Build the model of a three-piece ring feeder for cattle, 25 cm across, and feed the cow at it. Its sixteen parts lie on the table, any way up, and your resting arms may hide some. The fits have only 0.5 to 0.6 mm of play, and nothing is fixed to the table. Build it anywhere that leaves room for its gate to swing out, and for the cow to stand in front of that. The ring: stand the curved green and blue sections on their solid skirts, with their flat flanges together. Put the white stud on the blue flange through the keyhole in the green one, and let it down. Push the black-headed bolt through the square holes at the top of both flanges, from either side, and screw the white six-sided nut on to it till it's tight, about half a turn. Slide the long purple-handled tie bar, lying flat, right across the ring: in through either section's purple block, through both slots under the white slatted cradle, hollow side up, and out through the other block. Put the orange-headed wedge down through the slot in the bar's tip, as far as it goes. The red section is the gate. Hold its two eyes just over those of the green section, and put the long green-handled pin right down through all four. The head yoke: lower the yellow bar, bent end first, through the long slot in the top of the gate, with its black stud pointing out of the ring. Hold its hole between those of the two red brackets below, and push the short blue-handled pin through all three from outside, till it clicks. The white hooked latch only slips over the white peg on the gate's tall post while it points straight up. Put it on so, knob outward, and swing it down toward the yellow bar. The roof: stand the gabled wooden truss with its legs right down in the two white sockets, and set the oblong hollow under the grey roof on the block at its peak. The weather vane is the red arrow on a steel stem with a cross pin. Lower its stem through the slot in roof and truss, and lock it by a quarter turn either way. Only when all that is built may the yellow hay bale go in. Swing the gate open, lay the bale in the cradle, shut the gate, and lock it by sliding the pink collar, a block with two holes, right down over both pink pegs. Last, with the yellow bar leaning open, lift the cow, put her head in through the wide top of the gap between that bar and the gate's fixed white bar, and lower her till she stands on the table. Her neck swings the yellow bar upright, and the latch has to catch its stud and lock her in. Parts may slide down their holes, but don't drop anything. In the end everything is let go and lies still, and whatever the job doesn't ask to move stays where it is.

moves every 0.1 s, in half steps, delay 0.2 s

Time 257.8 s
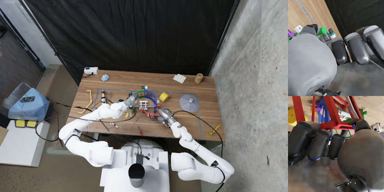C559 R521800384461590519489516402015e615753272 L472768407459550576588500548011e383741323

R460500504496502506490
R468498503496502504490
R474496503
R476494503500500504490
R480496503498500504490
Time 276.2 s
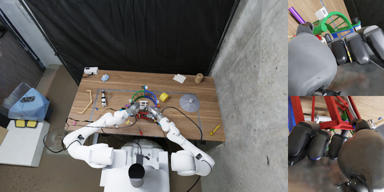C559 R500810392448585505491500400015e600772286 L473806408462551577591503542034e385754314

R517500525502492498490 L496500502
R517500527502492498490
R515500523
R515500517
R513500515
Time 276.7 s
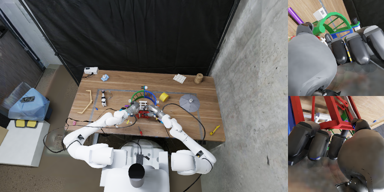C559 R501810394447585500500500400015e602770289 L473806408462551578591503542035e385754314

R513500515
R513500515
R513500515
R513500513
R513500513
R513500513
R513500513
R513500513
R513500513
R513500513
R513500513
R513500513
R513500513
R513500513502504498527
R513500513502504498527
R511500512502504498519
R496490502
R496490502
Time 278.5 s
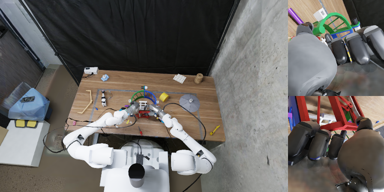C559 R503812396449586501498500400036e602770290 L473806408462550578591503542035e385754314

R494490500
R494492500
R496494500
hold
hold
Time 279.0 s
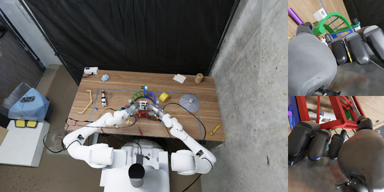C559 R503811396448586502498501400036e602769290 L473806408462550578591503542035e385753314

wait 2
R518476503 L506470490
R536452504500498498500 L509440482
R565438523504496492500 L481416489502498498500
R582436538505494486500 L448410500504496496500
R586448540507494484500 L422446512506492498500
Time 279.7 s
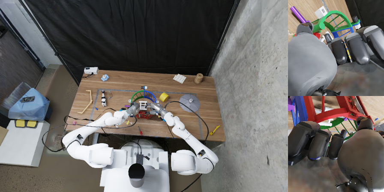C559 R508803397449586500500500400036e606765290 L472800403462554575591504542035e382749313

R579464530507494484500 L424484511506492498500
R575478521505494486500 L426510503500492498500
R551488514504498490500 L450504504
R554496506503498488500 L450506506502494500500e489482468
R566502493505494486500 L446512506502494496500e488476464
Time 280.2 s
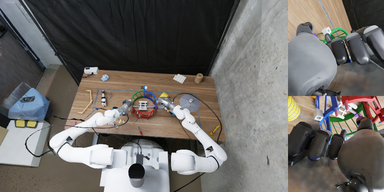C559 R525794404459591503506506400036e614753292 L455797404458554573588503548035e374734305

R582504492505494484500 L430524503498492496500
R556508495501498488500 L452516502498494498500
R554510492503496488500 L452512504500494500500
R563514483505492486500 L448514506502492496500e498502466
R581518482505494482500e511478467 L432524503500490496500
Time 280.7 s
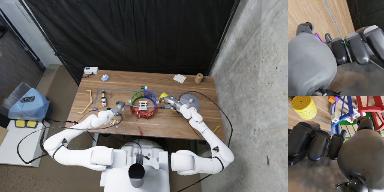C559 R538793402469595505513510401036e619745289 L443801404456557570586502552035e372728299

R555516487501498486500e499510472 L456522496498494496500
R551512486501496488500 L454520498498494498500e500528466
R561510483505492486500 L446518502498492496500e502550458
R579516482507494480500e503496468 L434520507500488494500
R555514485503496486500e493522474 L456508508502492496500
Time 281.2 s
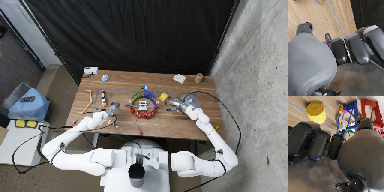C559 R553795398481598509520513403036e620741283 L429808404453559565582502557035e372730292

R549510486504496490500 L456510506500494496500
R563510485505494484500 L446514508500494496500e509548468
R577514480507494480500 L430520511500490496500e512556463
R551510486503496488500e493518480 L458506512504492494500
R551510486503496488500e491522484 L459502518506494496500
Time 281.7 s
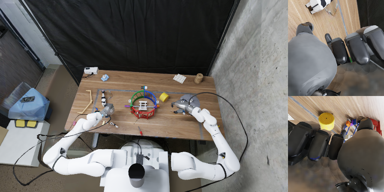C559 R568798394496599514529515405036e620741278 L415816403451563560579503562035e373738285

R561510485507492484500 L451516512502494496500
R575510485507492482500 L434526511500492498500e508526490
R551510488503496488500 L458516510502494498500e510528490
R551510486503496488500 L469516513504494496500
R561512481507492484500e497508484 L467522518504496498500
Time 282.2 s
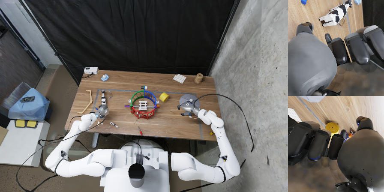C559 R581800391507598519536515408036e620743274 L403823403449564557575502566035e374744282

R577514478507492480500e495508484 L457534516502494498500
R549506488503496488500 L475518515
R549506488503496488500 L481510523
R561510481507492484500 L481510531
R575514479507492482500 L474516535
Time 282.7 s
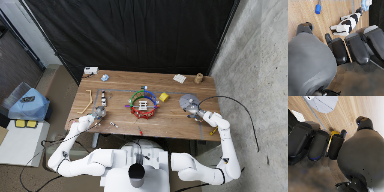C559 R594802387520595525545514412036e619743271 L396831404448565555574502567035e376747283

R549508486504496490500 L483504531
R549506486503496488500 L495490524
R561510481505494484500 L503482518
R573512479507494482500 L503484514
R547508486504496490500 L503486514
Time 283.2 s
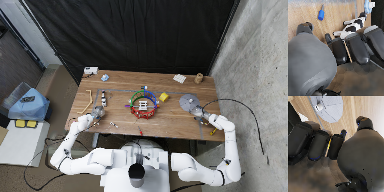C559 R609804383531589532553512416036e619743268 L392835407448565555574502568035e377750285

R545508484504496490500 L503486514
R559514479505494486500 L502488510
R571516475507494484500e505480478 L500492506
R545510482504496490500e507474484 L500494504
R545518474502496490500
